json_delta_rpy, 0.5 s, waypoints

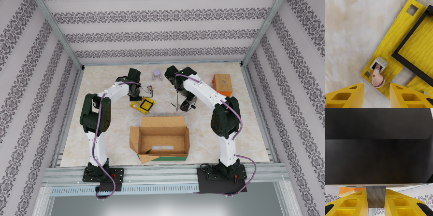R 379 -145 154, 29 -35 -89, 71 70 -5, 15. L 450 142 54, 35 -17 -92, -93 -1 -35, 26. Camera -151 2 956, 49 0 -87, -2 -100 -1

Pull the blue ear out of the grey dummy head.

{"right": {"grip": 0.00}, "left": {"position": {"x": -32.9, "y": -109.8, "z": 47.1}, "rotation": {"roll": -24.1, "pitch": -24.4, "yaw": -30.9}, "grip": 0.41}}
